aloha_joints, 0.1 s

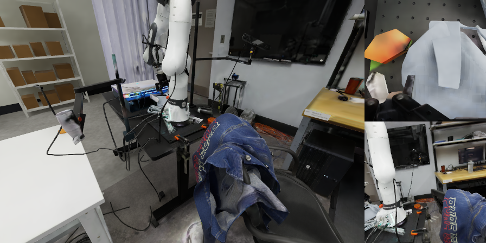R joints -146 -5 -46 -157 -16 128 -3, -83 -267 123, -8 43 -90, 100 8 -5, 87. Camera 512 746 529, -51 -70 -49, -81 59 0
[-2.543, -0.091, -0.803, -2.742, -0.285, 2.243, -0.044, 0.99]

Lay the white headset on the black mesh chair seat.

[-2.536, -0.099, -0.804, -2.744, -0.282, 2.240, -0.041, 0.99]
